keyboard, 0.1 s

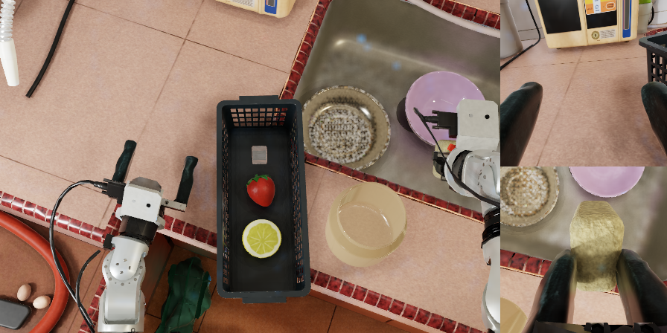R 297 842 289, 10 91 41, 99 -6 -12, 25. L -134 850 304, 22 4 98, 96 15 -22, 73. Camera 922, 0 95 32, 100 0 0

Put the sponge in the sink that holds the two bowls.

R> d2 f8 w4 i1 e2 x11
